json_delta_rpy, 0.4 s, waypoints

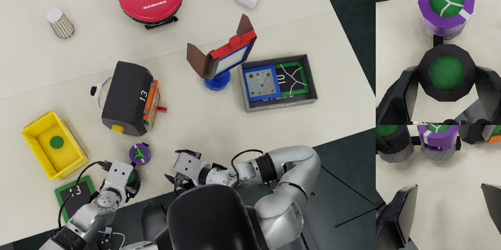R 194 28 64, 54 65 -53, 77 -64 0, 64. L 194 154 59, 43 -35 -84, -62 -78 1, 54. Camera 81 20 955, 23 -7 -97, -28 -96 0

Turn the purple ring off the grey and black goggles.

{"right": {"position": {"x": 0.2, "y": 0.0, "z": 0.0}, "rotation": {"roll": 0.0, "pitch": 0.1, "yaw": 0.1}, "grip": 0.80}, "left": {"position": {"x": -1.6, "y": -19.4, "z": -2.1}, "rotation": {"roll": 0.6, "pitch": 0.1, "yaw": -17.4}, "grip": 0.15}}
